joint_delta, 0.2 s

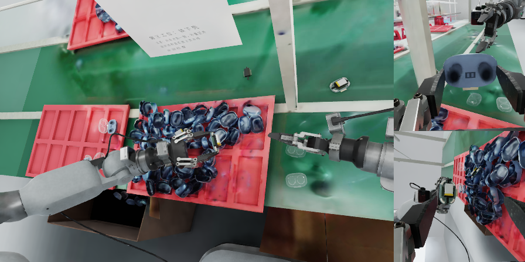R joints 69 37 -143 96 147 -29 -58, 469 -142 218, 20 95 -23, 11 -25 -96, 75. L joints 131 35 -61 -108 -89 -39 26, 452 23 214, 30 -95 -9, -95 -30 3, 55. Camera 304 -200 861, 25 38 -89, 11 -93 -36

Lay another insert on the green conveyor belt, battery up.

R480507506522525513483501 L558533462526495447494487
